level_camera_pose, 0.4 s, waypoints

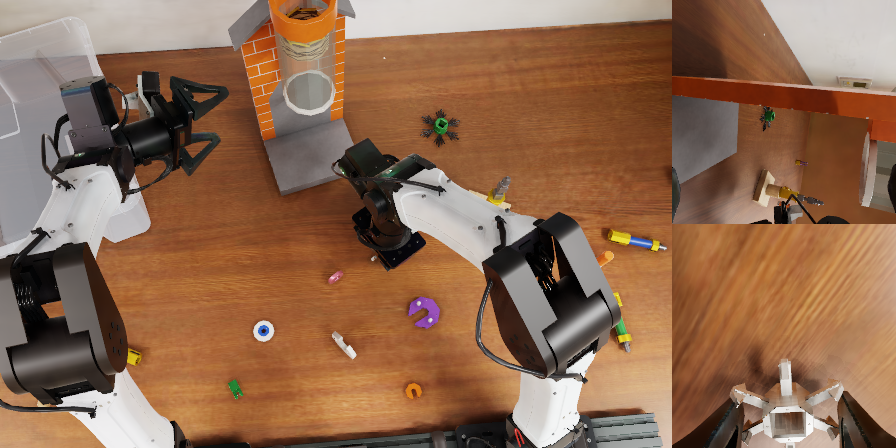R 83 868 299, 0 100 2, 60 1 -80, 45. L -177 721 457, 76 33 55, 27 -94 19, 99. Camera 893, 0 93 37, 100 0 0
R521717325500600502560501420045 L456680364576533555527406519099

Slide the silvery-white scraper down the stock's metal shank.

R521718324501600501560501420046
